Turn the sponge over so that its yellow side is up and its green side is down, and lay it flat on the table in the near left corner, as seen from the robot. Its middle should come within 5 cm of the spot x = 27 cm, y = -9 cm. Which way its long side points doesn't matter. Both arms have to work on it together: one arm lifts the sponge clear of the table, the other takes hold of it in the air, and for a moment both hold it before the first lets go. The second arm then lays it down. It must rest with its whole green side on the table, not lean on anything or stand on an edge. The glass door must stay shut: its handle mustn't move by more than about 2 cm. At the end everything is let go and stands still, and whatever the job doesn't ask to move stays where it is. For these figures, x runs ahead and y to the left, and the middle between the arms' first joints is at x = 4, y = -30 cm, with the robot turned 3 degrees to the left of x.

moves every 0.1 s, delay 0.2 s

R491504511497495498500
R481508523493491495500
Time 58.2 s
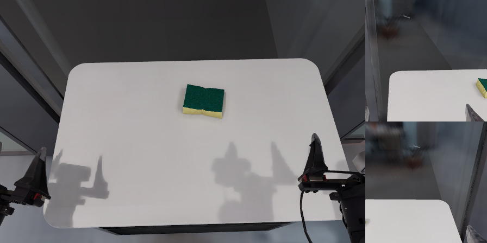C564 R569607295503505600600495497087 L430605292520509598597486481088

R478504525495489495500
R477497525497489495500
R476497528497488494500
R479498523497489495500
R479499524496488494500
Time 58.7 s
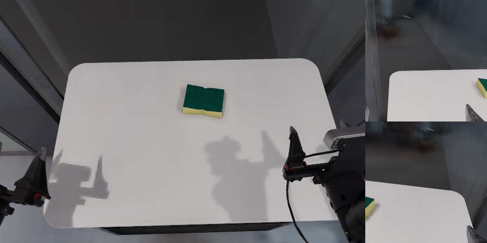C564 R560614305490522597598488513087 L430605292520509598597486481088

R476503527494487493500
R480503521495489495500
R480504520495488495500
R478506524493486493500
R483505517494489495500
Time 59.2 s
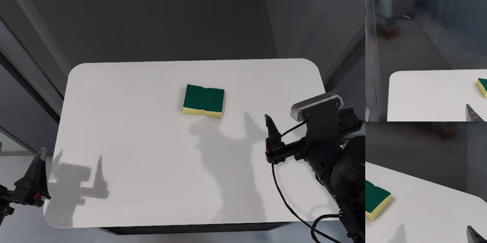C564 R551617315476533591593482532087 L430605292520509598597486481088

R483508516493489494500
R479511520490486493500
R476513523488483492500
R476514520488482492500
R477515517488483491500
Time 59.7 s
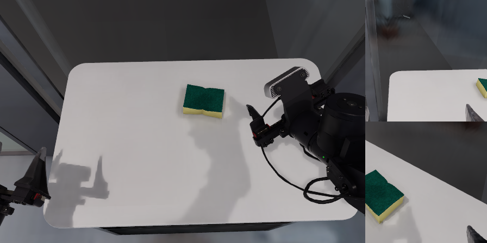C564 R543620325463548579582478552087 L430605292520509598597486481088

R478515516488483491500
R480515514487482491500
R481515512487482491500
R482514509487482491500
R483514507486482492500
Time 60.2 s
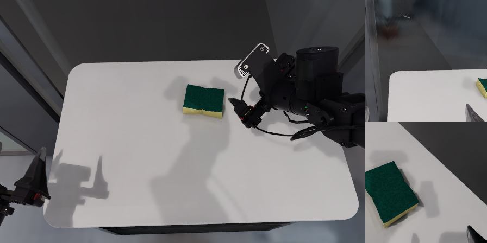C564 R534626335453567557563480575087 L430605292520509598597486481088

R485514505486482492500
R487513501487484492500
R490510497491488495500
R492508496491489496500
R493506498492489496500
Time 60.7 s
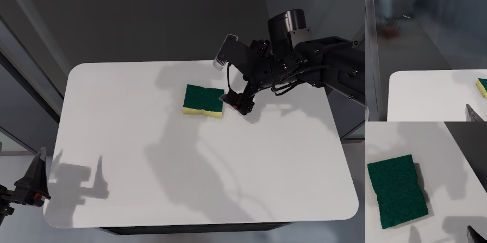C564 R528631340453582533541487590087 L430605292520509598597486481088

R493506498492489496500
R494505496493492497500
R495505495492491497500
R494505496491490496500
R494507495491489495500
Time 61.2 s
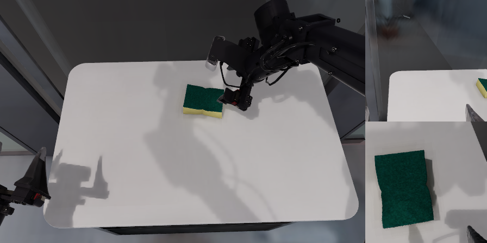C564 R526634342456588517527495596087 L430605292520509598597486481088

R496505493493492497500
R499502493496496498500
R500499495
R500498497
R499498497
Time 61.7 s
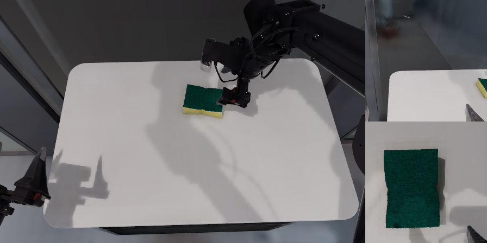C564 R525636341458590508519500598087 L430605292520509598597486481088

R499498497
R499499498
R499499499
hold
hold
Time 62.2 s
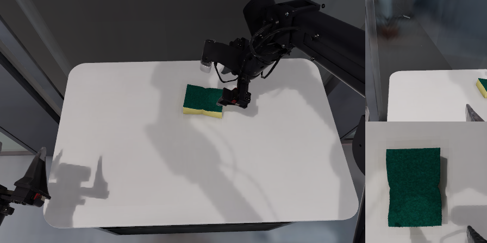C564 R525636340458591507518501598087 L430605292520509598597486481088

hold
R493512500500499501500
R488523500
R489523500500498500500
R491520501
R493517503
R493519502
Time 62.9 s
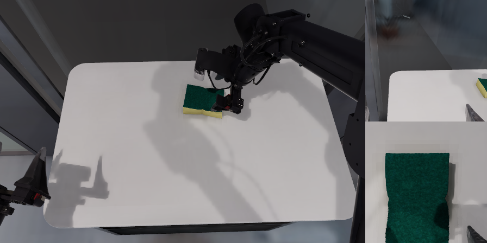C564 R521642340458590506515501599087 L430605292520509598597486481088

R494517502
R496513503
R497512502
R498511501
R498511501
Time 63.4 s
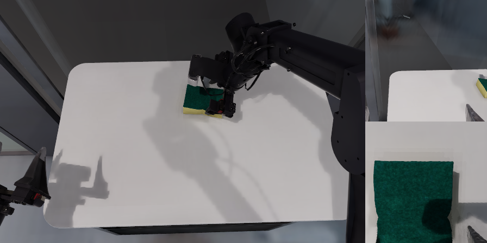C564 R518648341458590506515500599087 L430605292520509598597486481088

R498510501
R498509501
R499507500499501500460
R500505500499501500460
R501504500499501500465
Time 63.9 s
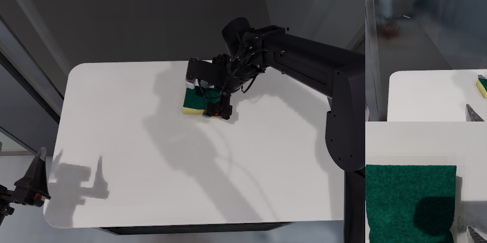C564 R517651341458590506515500599075 L430605292520509598597486481088

R500503500500501500479
R500503500500501500478
R500503500500501500479
hold
hold
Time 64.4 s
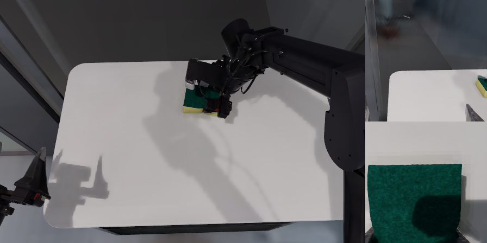C564 R517652341458590506516501599061 L430605292520509598597486481088

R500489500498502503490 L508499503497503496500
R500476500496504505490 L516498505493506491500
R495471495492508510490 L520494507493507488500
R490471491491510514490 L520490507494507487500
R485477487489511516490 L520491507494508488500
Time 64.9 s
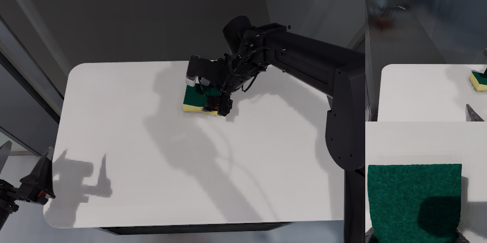C564 R517647341454589504521506598061 L434606294526515595595477478088

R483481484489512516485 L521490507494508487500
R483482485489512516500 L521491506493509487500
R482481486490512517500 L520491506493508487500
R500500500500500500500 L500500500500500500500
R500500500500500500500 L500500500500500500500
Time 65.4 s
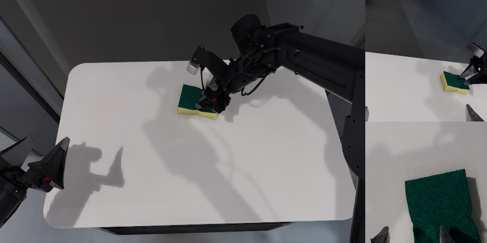C564 R511641333436577500535529589040 L443605297540521589585455472088

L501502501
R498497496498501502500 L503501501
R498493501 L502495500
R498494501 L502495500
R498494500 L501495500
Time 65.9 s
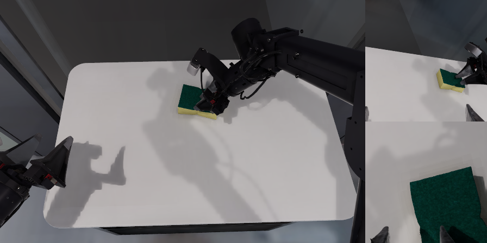C564 R511642333438578500536529589040 L442606297540522589585455473088

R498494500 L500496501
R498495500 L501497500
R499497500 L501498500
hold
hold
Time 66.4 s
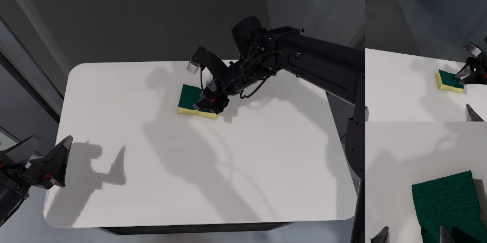C564 R511641333437577500535529589040 L443605297540521589585455472088

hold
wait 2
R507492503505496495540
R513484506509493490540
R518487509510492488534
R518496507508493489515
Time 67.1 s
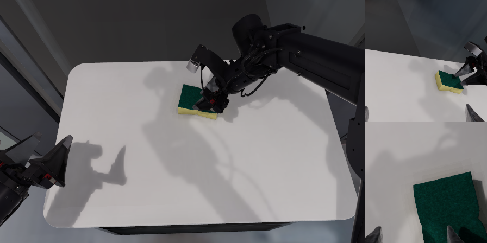C564 R512637334439580501533524591072 L443605297541521589585455472088

R517503504506494490506
R514503504505495492500
R512502505505496492500
R512502505505496492500
R512502505506495492500
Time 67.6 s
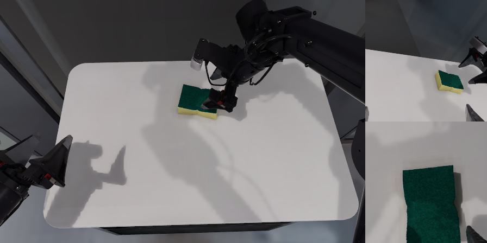C564 R518635337449586505525510596087 L443605297541521589585455472088

R511502505506495492500
R510502504505497493500
R507501503503498495500
R504501501501499497500
R503502501
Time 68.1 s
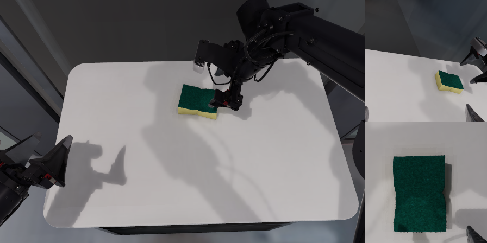C564 R521635339455589508521502598087 L443605297541521589585455472088

R503503501
R503504501
R503504500
R502503500
R501503500
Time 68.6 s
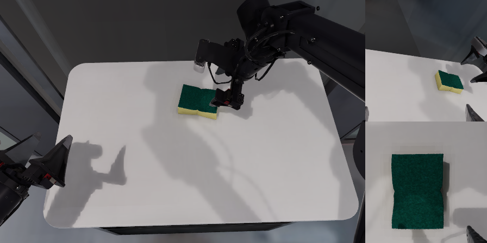C564 R521635339456590508520501598087 L443605297541521589585455472088

R501502500
hold
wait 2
R495515501
R491527501500501499500
R490526501
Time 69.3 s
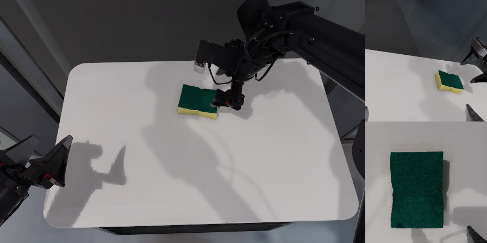C564 R521636339457590508520501598087 L443605297541521589585455472088

R490519503
R491516505
R492517504
R492514502
R493510503
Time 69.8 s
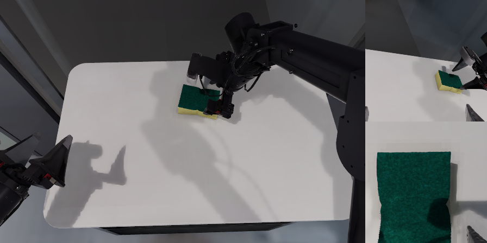C564 R517648339458590508520501598087 L443605297541521589585455472088

R494508502
R495507502
R496506502
R496507501
R495506502
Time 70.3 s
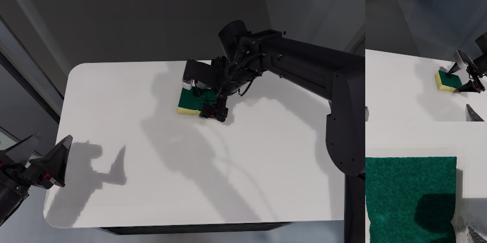C564 R515652340458590508520501598087 L443605297541521589585455472088

R496504501500500500460
R497501501500500500460
R498499502501500500465
R499499501500500500478
R499499501500500500478
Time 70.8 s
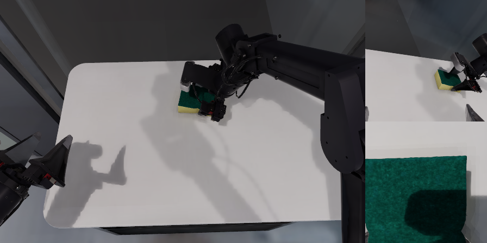C564 R515654340458590508520501598062 L443605297541521589585455472088

R499499500500500500478
hold
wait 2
R499487500498502503490 L506498502497502496500
R499474500496505506490 L511497503495505493500
R494469496493508511490 L514495503494507491500
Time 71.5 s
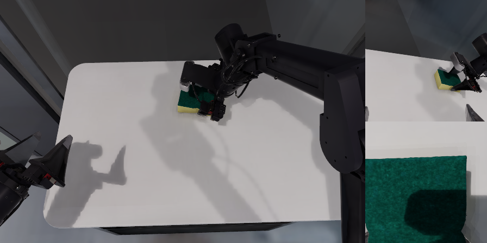C564 R514653340458591507521502598062 L443605298541522588584454472088

R490471491491511515490 L515495503494507490500
R485479486489512517490 L514495504493506490500
R483482484489512518490 L514495504493506490500
R482482485490512518490 L514495503494507490500
R482480486490512519490 L513496503494507489500
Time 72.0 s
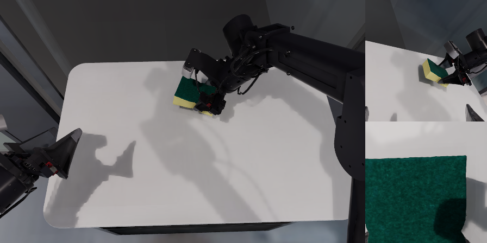C564 R510643334441581503536523591062 L450604300555524580572437470088

R481480486490512519490 L513496503493507489500
R481480486490512519490 L512495503493506490500
R480480486490512518490 L512495502494507490500
R480479487490512518490 L511496502494507490500
R481478487490512519490 L511496502493507490500
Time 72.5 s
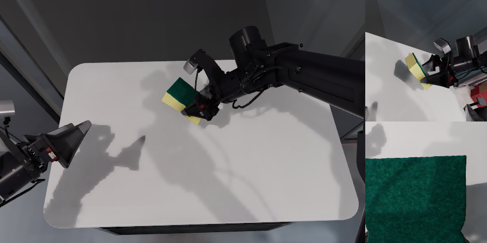C564 R502637326424565504544548576062 L456602302566522572557423471088

R482478488490512519490 L511495502493506490500
R482477488490512519490 L510496502493506490500
R482476488491512519490 L510497502493507490500
R483475489491512519490 L510497502493507490500
R484474490491511518490 L509497501494507490500
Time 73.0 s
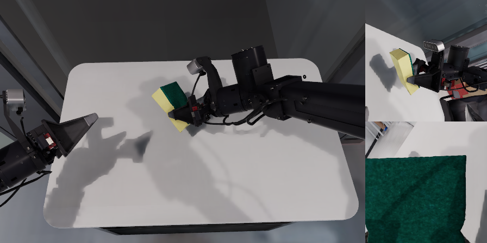C564 R495631318411545511543571555062 L460601304576518562541412475088

R485473491491511518490 L509497501494507490500
R486472490491512518490 L508496501493507489500
R487472492491513518490 L508496501493506489500
R488470494491513518490 L507496501493506490500
R490469495491514518490 L507497501494507490500
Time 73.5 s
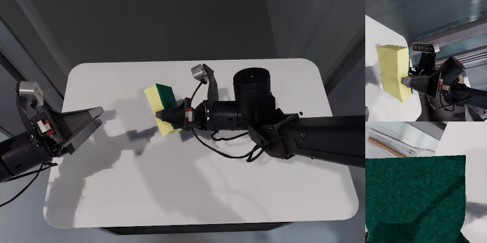C564 R489623312406527521533587536061 L464601305584511553525405480088

R492469496492514518490 L507497501494507490500
R495477499496509512490 L504498500496504494500
R498478501496508511490 L503497500496504494500
R499479500495508511490 L503499500496504494500
R498479499496508512490 L503499500495504494500
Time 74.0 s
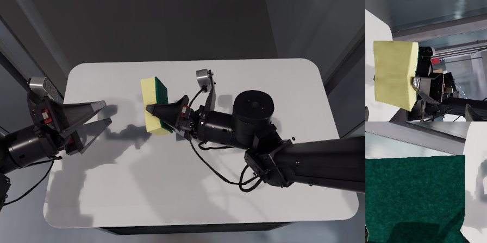C564 R484613309407513533519596518061 L466600306589504546511402487088

R499484500498506508490 L502498499497503496500
R500486501499506507490 L501499499498502497500
R501486501499505506490 L501500499498502497500
R501485502499505507490 L501500500497502497500
R501485502499505507490 L501500500497502497500
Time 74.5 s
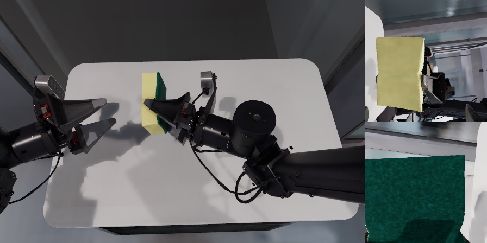C564 R483608308409505541509599509061 L468599307591499541503400491088

R501486501498505506490 L501500500497502497500
R501486500498505506490 L501500500498502497500
R501489501500504505490
R501494501501502503490
R501495502
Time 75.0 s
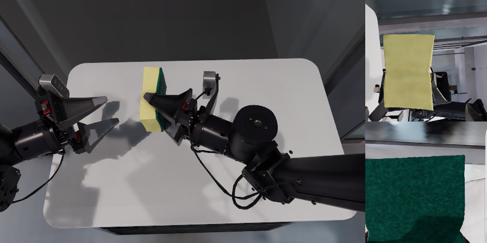C564 R483604308411501546503600504061 L468599307592496538499400493088

R501496501
R501496501
R501496501
R501497501
R501498501
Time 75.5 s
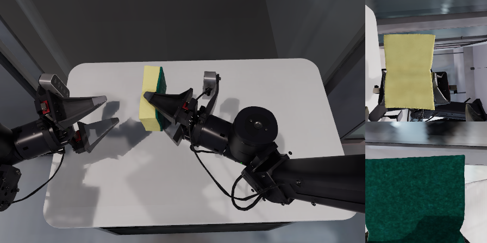C564 R483603308411500546502600505061 L468599307592496538499400493088

hold
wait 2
L511503509500498500500
L522506518501497500500
L527504521502496500500
L525500518504496499500
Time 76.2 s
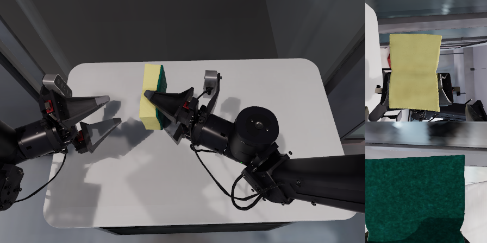C564 R483603308412499547502600505061 L472601310592497540499400495088

L521498514504496499500
L517497511503497500500
L514496509503498500500
L512498507
L510500505
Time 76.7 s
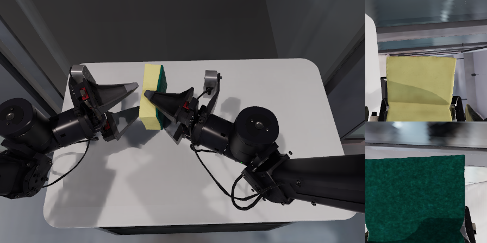C564 R483603308412499547502600505061 L481601316590495543499400492088

L508499505
L508499505
L508499504
L508499504
L505499503501500501460
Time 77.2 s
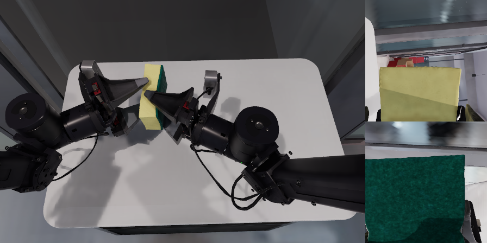C564 R483603308412499547502600505061 L485601318590496543499400493088

L503499502501500501460
L502499501501500500465
L501500501500499500479
L501500501500499500479
L501500501500500500479
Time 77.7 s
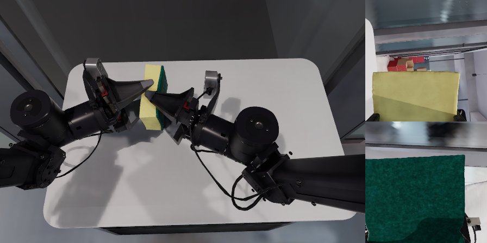C564 R483603308412500547502600505061 L486601319590496543499400492061

hold
hold
hold
hold
R500499500500500500527
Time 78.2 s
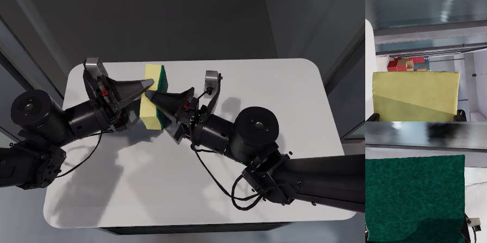C564 R483603309412500548502600505061 L486601319590496543499400492061

R500499499500500500527
R501500499500500500521
R502503499
R509504495 L492499497
R516505492 L485499493
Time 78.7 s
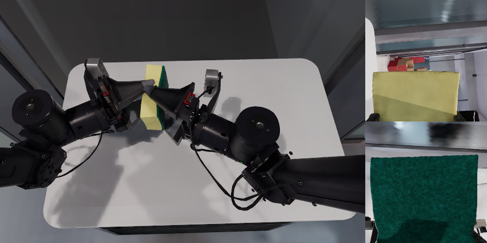C564 R483602308412498548501600506087 L486601319590496543499400493061

R518504491 L476506488502500507490
R516502492 L471512486502500515490
R510503494 L478513488501501514490
R510504495 L479519487500502516490
R513505494 L476523485500502518490
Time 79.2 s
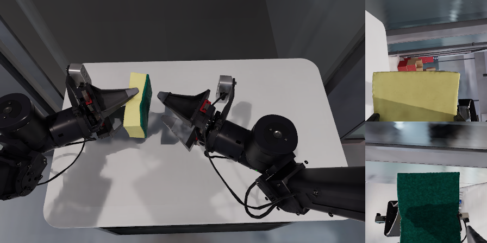C564 R490602305412498548501600507087 L476605314589509544514401492061

R510504495 L482517488500501514490
R509503495 L482521487500502515490
R511504494 L478523485500502518490
R513504494 L474526484500501522490
R512504494 L475527484500501523490
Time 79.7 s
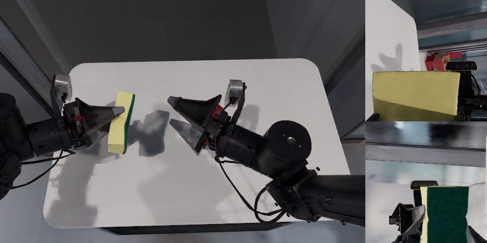C564 R494602303412498548501600507087 L468612309586529543535407492061

R510504494 L475527486501501523490
R510504494 L476527487501501523490
R509505495 L478525488501502523490
R509505496 L478524488501502523490
R506504497 L480523489501501523490
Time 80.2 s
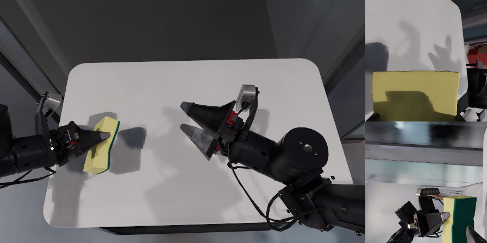C564 R499602300412498548501600507087 L456625301569560541568428492061

R503503499 L481522490501501523490
R501504500 L483522490500501522490
R501505500 L483523490500500523490
R501505500 L484522491500500523490
R501505500 L485522492500500523490
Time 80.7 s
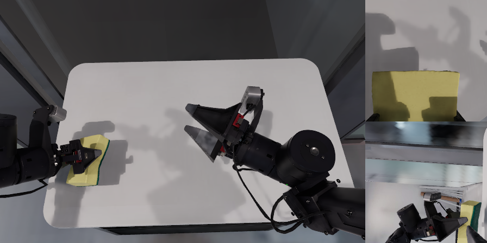C564 R500602300412497548501600507087 L449635297544580541589456490061

R501505500 L486521494500500522490
R500504500 L487521494500500523490
R500503500 L489519495500499523490
R500502500 L491518496500499522490
L493512498500498515490
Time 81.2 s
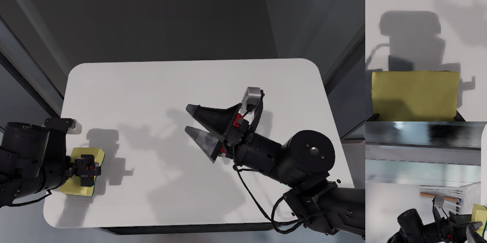C564 R500603300412498548501600506087 L445643295517590540598487488061

L496508500500498507490
L497507501
L498509500
L498509499
L498509499
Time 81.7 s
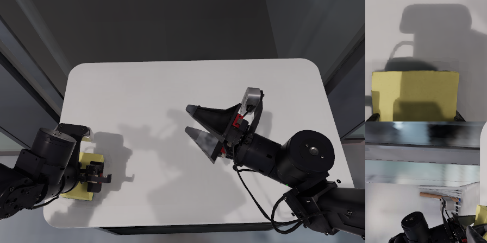C564 R500603300412499548501600505087 L444648294505592539599500487061

L498509500
L498508500
L499506499
L499505497
L498505495
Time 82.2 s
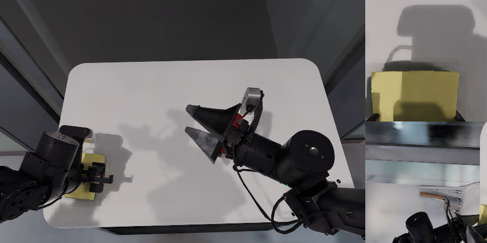C564 R500603300412499548502600505087 L444650295505591541599500488061

L498504495
L498504495
L498504495
L498504495
L498504495
L498504495498500500528
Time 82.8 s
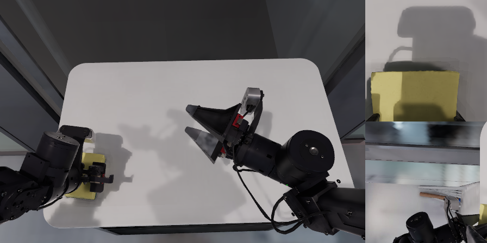C564 R500603300412499548502600505087 L444650295505591541599501488061

L498503495498500500528
L499501496499500500521
L500497500
L498478493
L497460485
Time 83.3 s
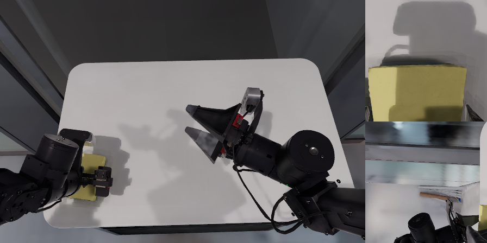C564 R500603300412499548502600505087 L444651293505592539599500487087

L496450480
L494451477
L494471484
L496489493
L497499499
